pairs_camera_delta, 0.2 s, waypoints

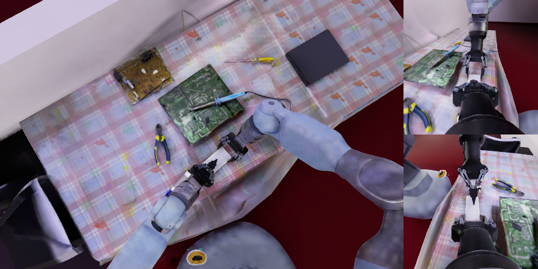R 84 79 1072, -40 45 80, -66 -75 9, 59. L 53 97 1032, 51 -45 73, 72 69 -8, 0. Camera 1089, 1 -13 -99

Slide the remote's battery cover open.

R: rotation rx=+0.0 ry=+0.0 rz=+0.1 grip=-41 | L: position x=+4 y=-2 z=+13 rotation rx=-0.1 ry=-0.1 rz=+0.0
